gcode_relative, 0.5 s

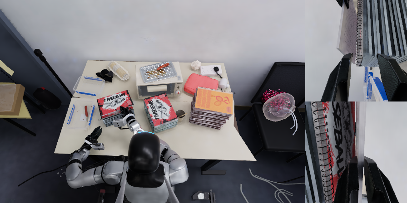R 371 174 146, 78 60 -20, 20 7 98, 5. L 251 292 102, 89 -46 2, 2 0 -100, 31. Camera -113 -44 1037, 51 3 -86, 4 -100 -2

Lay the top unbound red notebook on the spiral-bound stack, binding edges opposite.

T1 G91 G1 X3.6 Y4.4 Z-2.9 A0.0 B-0.1 C-0.8 S0.0
T2 G91 G1 X-0.7 Y-0.5 Z-0.5 A0.0 B0.0 C0.0 S32.0
